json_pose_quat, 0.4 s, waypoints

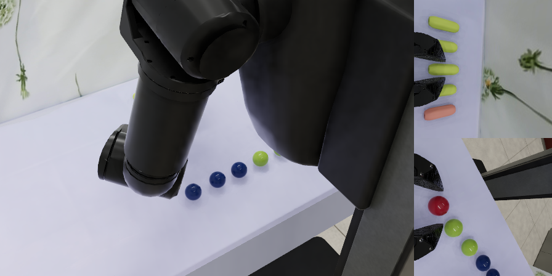R 170 -135 22, -55 44 -71, 62 79 1, 55. L 477 16 18, 69 -1 -73, 0 -100 1, 25. Camera -402 466 823, 60 -38 -70, -53 -85 0
{"right": {"position": [0.170, -0.135, 0.022], "rotation": [0.358, -0.301, -0.875, -0.128], "gripper": 0.055}, "left": {"position": [0.477, 0.016, 0.018], "rotation": [0.005, 0.929, 0.001, 0.369], "gripper": 0.025}}

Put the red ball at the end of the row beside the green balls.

{"right": {"position": [0.170, -0.138, 0.054], "rotation": [0.360, -0.301, -0.875, -0.122]}, "left": {"position": [0.475, 0.019, 0.053], "rotation": [0.004, 0.930, 0.004, 0.368], "gripper": 0.034}}
